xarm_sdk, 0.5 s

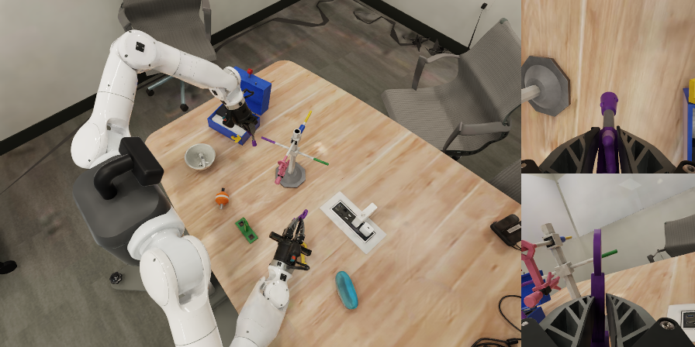R 385 -204 167, 86 51 9, 51 -79 -35, 10. L 493 204 146, 18 -31 -93, -15 93 -34, 13. Camera 44 -447 1146, 31 41 -86, 79 -61 0
right.set_servo_cartesian([385.4, -203.6, 166.9, -75.4, -68.9, -72.8])
right.set_gripper_position(101)
left.set_servo_cartesian([492.8, 204.0, 146.2, -159.9, 6.6, -168.2])
left.set_gripper_position(137)

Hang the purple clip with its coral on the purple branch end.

right.set_servo_cartesian([385.4, -203.7, 166.9, -75.3, -68.8, -73.0])
right.set_gripper_position(26)
left.set_servo_cartesian([459.2, 153.1, 141.4, -153.7, -0.4, -156.7])
left.set_gripper_position(72)
